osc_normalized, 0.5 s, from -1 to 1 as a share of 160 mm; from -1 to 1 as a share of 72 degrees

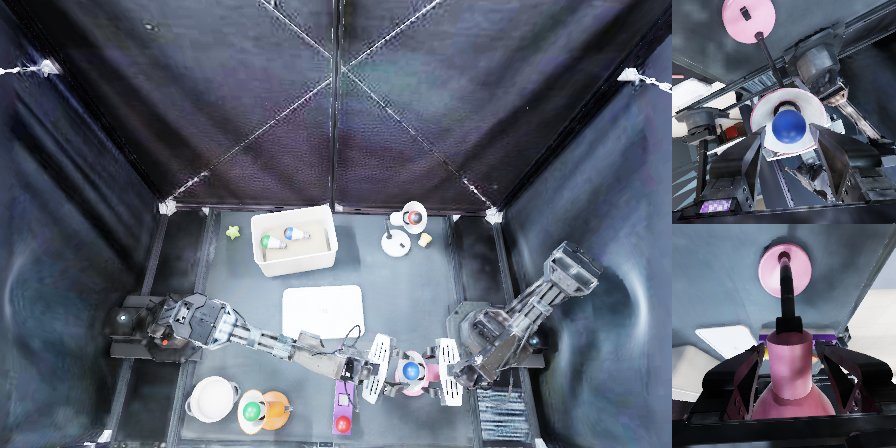R -128 -249 170, 1 39 -92, -100 1 -1, 60. L -131 -195 236, 2 -79 -62, 92 -23 31, 51. Camera -219 6 1230, 44 -1 -90, 2 -100 3

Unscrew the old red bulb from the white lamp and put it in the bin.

[0.001, -0.026, 0.071, 0.002, 0.001, 0.000, -0.99, -0.001, 0.056, 0.041, 0.000, 0.000, 0.000, -0.66]
